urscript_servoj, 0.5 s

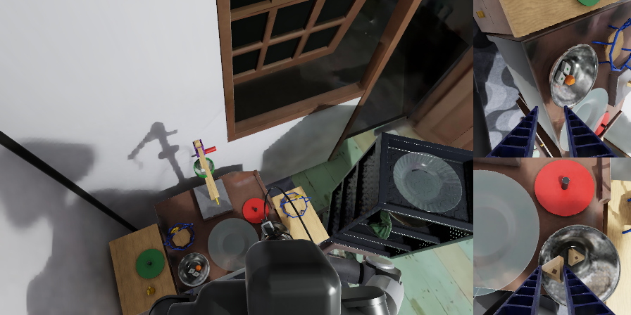R joints -26 -38 66 -114 -6 67 -36, 286 -71 90, 46 21 -86, 43 -90 1, 28. L joints 47 49 -41 -124 -55 37 -90, 80 253 97, 57 5 -82, 82 7 57, 34. Camera 48 59 1342, 46 -1 -89, -4 -100 -1
servoj([-0.4567, -0.6654, 1.1600, -1.9912, -0.1038, 1.1738, -0.6206]) # right
rq_move(186) # right
servoj([0.8287, 0.8536, -0.7130, -2.1683, -0.9680, 0.6522, -1.5730]) # left
rq_move(170) # left

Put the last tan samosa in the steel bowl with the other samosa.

servoj([-0.3847, -0.7250, 1.1279, -1.9309, -0.0596, 1.0644, -0.5627]) # right
rq_move(202) # right
